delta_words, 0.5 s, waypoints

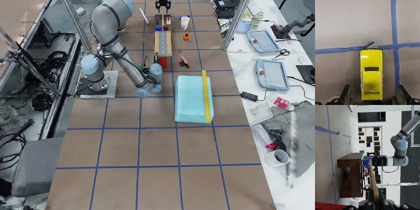R -17 877 933, 1 0 100, 0 -100 0, 7. L 43 918 1543, 0 100 0, 100 0 -6, 70. Camera 997, -1 87 49, 100 1 0

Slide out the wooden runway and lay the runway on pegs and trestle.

R left 2 down 14 near 3 tipaway 0 close 7 L right 0 tipaway 0 open 1
